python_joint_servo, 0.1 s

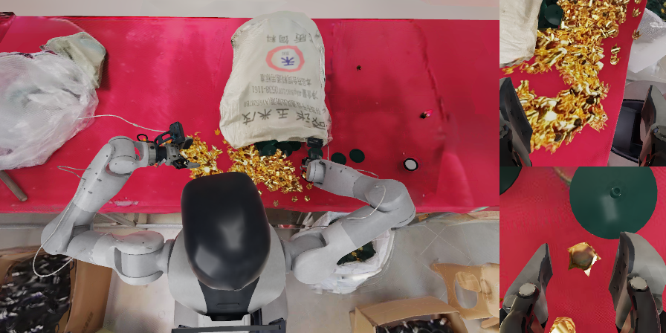R joints -134 38 96 -114 49 30 -4, 462 -369 29, 60 -9 -80, -14 -99 1, 48. L joints 61 -22 -76 -124 -14 -26 -57, 355 129 321, 24 -85 -48, -94 -32 11, 94. Camera -46 -49 1168, 38 -2 -92, -1 -100 2
right.servo_j([-2.347, 0.671, 1.671, -1.992, 0.848, 0.518, -0.075])
right.gripper.move(0.048)
left.servo_j([1.067, -0.379, -1.334, -2.158, -0.241, -0.460, -0.995])
left.gripper.move(0.094)

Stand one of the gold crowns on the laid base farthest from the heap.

right.servo_j([-2.377, 0.670, 1.683, -1.982, 0.848, 0.516, -0.088])
right.gripper.move(0.043)
left.gripper.move(0.095)
